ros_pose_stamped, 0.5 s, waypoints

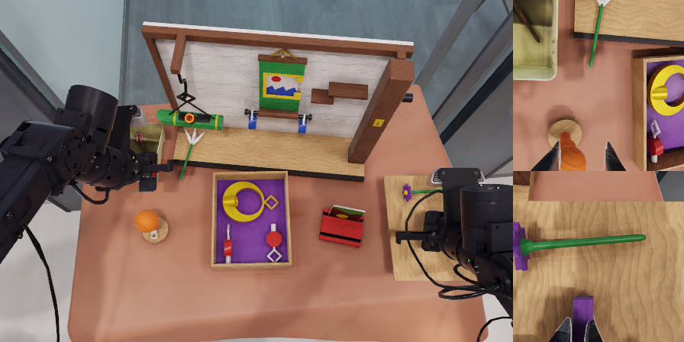R 292 -298 128, 48 -5 -87, -5 -100 3, 12. L 381 182 149, 20 -22 -95, -7 -98 21, 27. Camera 126 -3 813, 37 0 -93, -3 -100 -1
right_pose: {position: {x: 0.2921, y: -0.2980, z: 0.1283}, orientation: {x: 0.968, y: -0.020, z: 0.250, w: 0.021}}
right_gripper: {position: 0.0121}
left_pose: {position: {x: 0.3808, y: 0.1818, z: 0.1492}, orientation: {x: 0.988, y: -0.024, z: 0.105, w: 0.108}}
left_gripper: {position: 0.0271}

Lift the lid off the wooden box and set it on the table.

right_pose: {position: {x: 0.2923, y: -0.3010, z: 0.0636}, orientation: {x: 0.968, y: -0.006, z: 0.250, w: 0.006}}
right_gripper: {position: 0.0000}
left_pose: {position: {x: 0.3807, y: 0.1820, z: 0.1491}, orientation: {x: 0.988, y: -0.024, z: 0.104, w: 0.108}}
left_gripper: {position: 0.0281}
